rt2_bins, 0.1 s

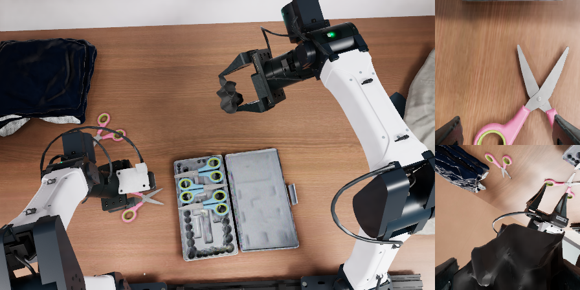R 382 -9 265, 0 81 -59, -84 -32 -43, 68. L 254 227 39, 16 -39 -91, -98 -16 -10, 63. Camera 29 33 896, 36 -1 -93, -4 -100 0

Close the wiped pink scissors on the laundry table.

0 128 128 128 128 128 128 178 127 128 125 128 130 127 79
